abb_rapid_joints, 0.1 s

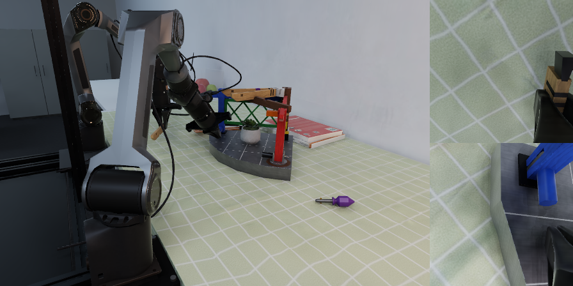R joints 56 118 -77 -66 23 53, 355 96 52, 63 30 -72, 70 -62 35, 0. L joints 0 87 -42 -5 50 -54, 236 293 42, 3 -2 -100, 84 -55 3, 9. Camera -46 -676 337, 42 84 -34, 89 -45 0
T_ROB_R: MoveAbsJ [56.3,118.3,-77.5,-65.7,22.5,52.8], vmax, fine, tool0;
T_ROB_R: g_MoveTo 0.0;
T_ROB_L: MoveAbsJ [0.5,86.6,-42.3,-4.5,49.5,-54.5], vmax, fine, tool0;
T_ROB_L: g_MoveTo 8.7;

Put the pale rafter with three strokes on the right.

T_ROB_R: MoveAbsJ [57.2,113.3,-72.9,-66.3,21.9,53.7], vmax, fine, tool0;
T_ROB_L: MoveAbsJ [-6.1,85.5,-44.3,-8.5,48.5,-59.6], vmax, fine, tool0;
T_ROB_L: g_MoveTo 0.0;
